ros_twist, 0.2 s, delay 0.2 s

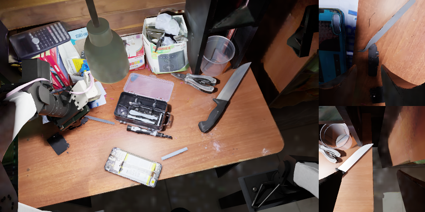R 276 -360 300, 82 -1 -57, -3 -100 -1, 87. L 317 242 40, 18 -41 -89, -95 -30 -5, 38. Camera -23 57 762, 40 -9 -91, -22 -98 0

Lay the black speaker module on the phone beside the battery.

right_twist: {linear: {x: 0.000, y: 0.000, z: 0.000}, angular: {x: 0.00, y: 0.00, z: 0.00}}
right_gripper: {position: 0.087}
left_twist: {linear: {x: 0.002, y: -0.002, z: 0.002}, angular: {x: 0.00, y: 0.00, z: 0.00}}
left_gripper: {position: 0.038}
